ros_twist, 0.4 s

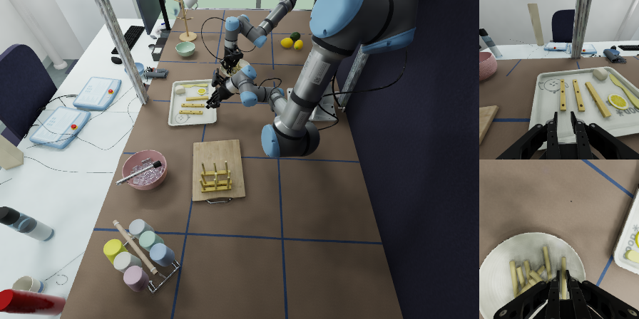R 494 -276 25, 10 6 -99, 86 50 12, 16. L 581 95 75, 73 0 -68, 0 -100 -1, 32. Camera 357 1109 1015, 3 -57 -82, -100 -4 -1

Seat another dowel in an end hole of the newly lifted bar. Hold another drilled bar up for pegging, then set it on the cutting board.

right_twist: {linear: {x: 0.000, y: 0.001, z: 0.000}, angular: {x: 0.00, y: 0.00, z: 0.00}}
right_gripper: {position: 0.016}
left_twist: {linear: {x: 0.055, y: 0.000, z: -0.052}, angular: {x: 0.00, y: 0.00, z: 0.00}}
left_gripper: {position: 0.032}
